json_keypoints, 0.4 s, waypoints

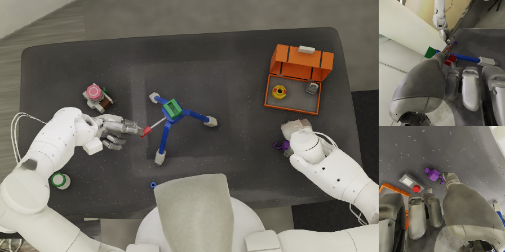R 350 -334 62, -17 -12 -98, -97 21 15, 51, tips -53 -67 198, -50 -126 197, -23 -77 97, -4 -81 91, 15 -88 82. L 402 137 201, -40 -92 -5, 21 -4 -98, 15, tips -41 85 194, -40 109 194, -21 75 100, -1 76 94, 18 83 84. Camera 75 26 1538, 24 -2 -97, -10 -100 0
{"right": {"points": [371.2, -318.7, 179.3, 384.7, -340.9, 56.9, 315.9, -326.2, 67.3], "thumb": [-53.0, -66.9, 198.4], "index": [-49.6, -126.5, 197.4], "middle": [-23.1, -77.5, 96.9], "ring": [-3.6, -80.6, 90.8], "little": [15.4, -87.6, 81.9]}, "left": {"points": [449.2, 247.4, 206.4, 405.4, 136.7, 183.4, 398.0, 138.1, 217.7], "thumb": [-40.8, 85.3, 194.1], "index": [-40.3, 108.7, 193.6], "middle": [-20.5, 75.3, 100.4], "ring": [-1.0, 76.0, 94.3], "little": [18.2, 82.8, 84.4]}}

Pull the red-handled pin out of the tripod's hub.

{"right": {"points": [370.6, -319.0, 178.7, 384.9, -340.7, 56.0, 314.3, -325.8, 66.9], "thumb": [-52.5, -68.1, 198.3], "index": [-49.0, -125.0, 197.2]}, "left": {"points": [445.7, 253.9, 205.6, 400.3, 143.3, 190.8, 396.3, 144.2, 210.3]}}
